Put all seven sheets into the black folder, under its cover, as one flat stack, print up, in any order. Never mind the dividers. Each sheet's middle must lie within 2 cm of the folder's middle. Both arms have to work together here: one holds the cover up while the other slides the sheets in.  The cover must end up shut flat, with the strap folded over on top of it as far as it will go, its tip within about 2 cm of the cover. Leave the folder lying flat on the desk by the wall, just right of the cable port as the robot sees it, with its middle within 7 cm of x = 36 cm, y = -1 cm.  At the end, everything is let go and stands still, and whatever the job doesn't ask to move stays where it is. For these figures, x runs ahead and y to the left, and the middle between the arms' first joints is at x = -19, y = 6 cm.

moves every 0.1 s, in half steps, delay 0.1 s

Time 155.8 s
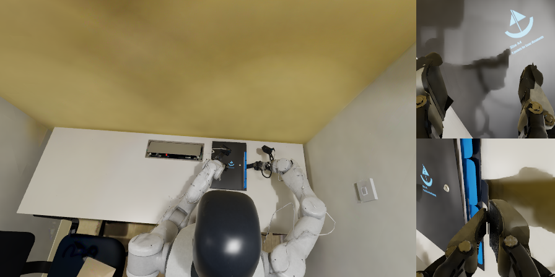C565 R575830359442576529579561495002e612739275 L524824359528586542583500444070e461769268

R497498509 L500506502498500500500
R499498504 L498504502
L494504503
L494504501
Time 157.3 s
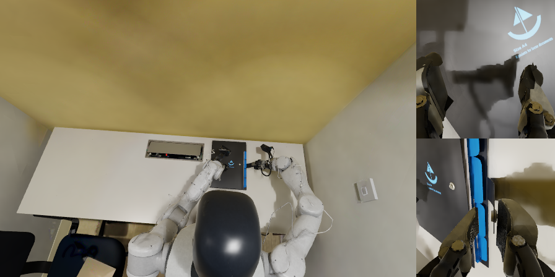C565 R573829360441576526578562495018e610739277 L524831360528586542583500444070e461769270

R488490502492494499521 L504524499
R466480503496496499513 L502514498
R448472506 L502504498e489498510
R432480503 Le487498510
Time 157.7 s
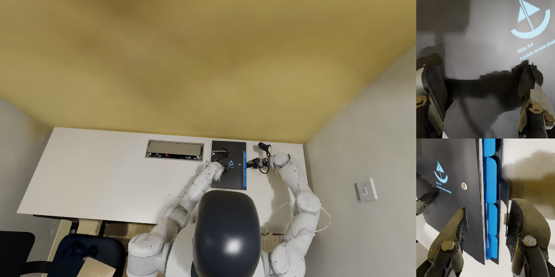C565 R568826361441578522578562494040e608738279 L524835360528587541583500444070e461768270

R432492503
R439514500
R447526500
R465540497
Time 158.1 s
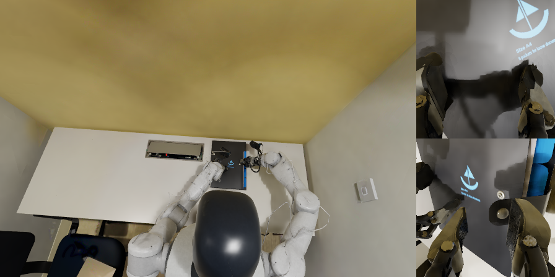C565 R554825362440577522578562495040e605738281 L524835360528587541583500444071e460768271

R477544498
R491530495
R499514496
R509480494
